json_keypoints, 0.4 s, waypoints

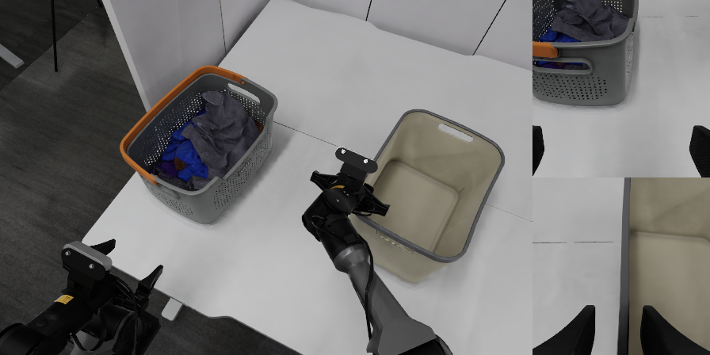R 466 -18 218, 75 -12 -65, -11 -99 6, 31. L 107 299 255, 86 0 -51, -2 -100 -3, 100. Camera 5 -28 942, 46 23 -86, 45 -89 0
{"right": {"points": [376.0, -3.5, 296.6, 468.5, 7.2, 216.7, 463.1, -43.0, 219.8]}, "left": {"points": [4.0, 299.1, 317.0, 105.6, 238.8, 253.7, 108.3, 358.3, 257.0]}}

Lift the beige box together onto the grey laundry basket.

{"right": {"points": [396.1, -7.5, 278.3, 488.5, 1.1, 198.8, 483.4, -45.0, 201.5]}}
